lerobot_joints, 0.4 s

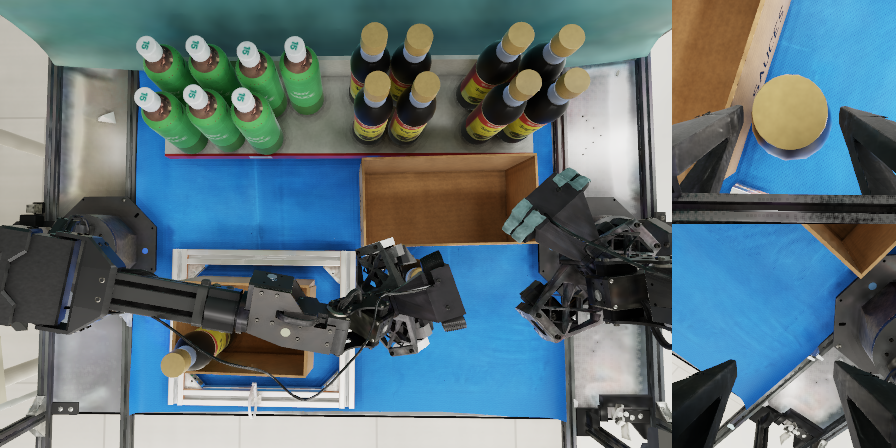R joints 8 -26 14 0 102 55, -29 -259 321, 0 1 -100, 67 -74 -1, 54. L joints -11 21 -15 21 53 -38, -46 -105 224, 19 -57 -80, -95 -32 0, 53. Camera 3 2 870, 6 2 -100, 0 -100 -2
{"right_j1.pos": 7.8, "right_j2.pos": -26.5, "right_j3.pos": 13.5, "right_j4.pos": 0.4, "right_j5.pos": 102.4, "right_j6.pos": 55.5, "right_grip.pos": 90, "left_j1.pos": -11.0, "left_j2.pos": 20.9, "left_j3.pos": -15.2, "left_j4.pos": 21.1, "left_j5.pos": 52.8, "left_j6.pos": -37.6, "left_grip.pos": 88}

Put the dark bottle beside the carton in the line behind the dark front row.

{"right_j1.pos": 7.8, "right_j2.pos": -26.5, "right_j3.pos": 13.5, "right_j4.pos": 0.4, "right_j5.pos": 102.4, "right_j6.pos": 55.5, "right_grip.pos": 90, "left_j1.pos": -11.1, "left_j2.pos": 21.0, "left_j3.pos": -23.0, "left_j4.pos": 19.0, "left_j5.pos": 60.7, "left_j6.pos": -34.2, "left_grip.pos": 89}
